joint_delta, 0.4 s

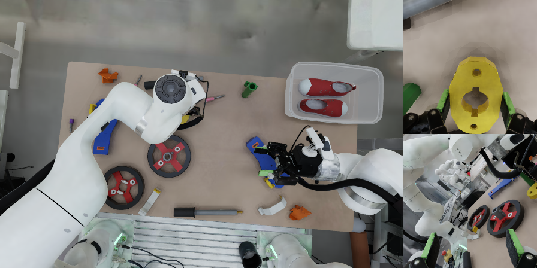R joints 65 -14 -66 -147 82 100 -94, 412 -158 210, 1 100 0, 71 0 -71, 84. L joints -21 23 -9 -102 8 125 -25, 568 98 33, 0 0 -100, -12 -99 0, 64. Camera 448 11 819, 5 0 -100, 8 -100 0

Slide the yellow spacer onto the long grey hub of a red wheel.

L501459498536486423512460
